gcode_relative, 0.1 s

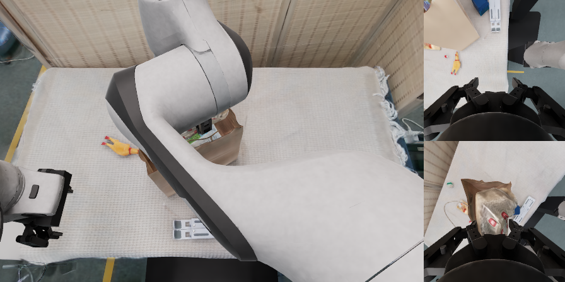R 499 44 346, 2 -1 -100, -85 -53 -1, 71. L 280 320 291, -4 -1 -100, -100 -2 4, 85. Camera 216 -14 871, 39 2 -92, 4 -100 -1

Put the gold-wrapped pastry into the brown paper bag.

T1 G91 G1 X0.3 Y-0.6 Z-0.2 A0.0 B0.0 C0.0 S71.0
